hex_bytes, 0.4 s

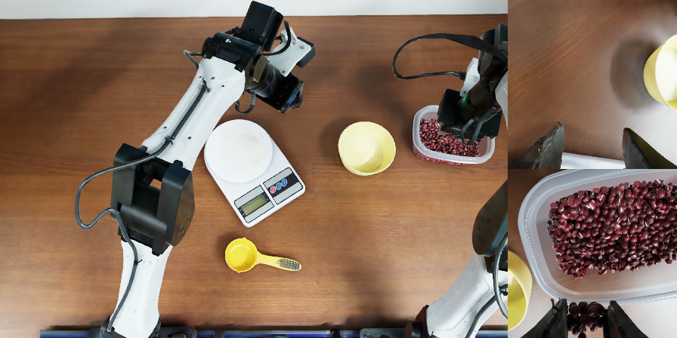R 369 784 363, -1 100 5, 94 2 -33, 21. L 63 768 434, 49 85 18, 70 -26 -66, 41. Camera 908, -1 94 34, 100 1 0

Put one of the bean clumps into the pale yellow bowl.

75A55E7F17538379A4CE28008008008008008008F7
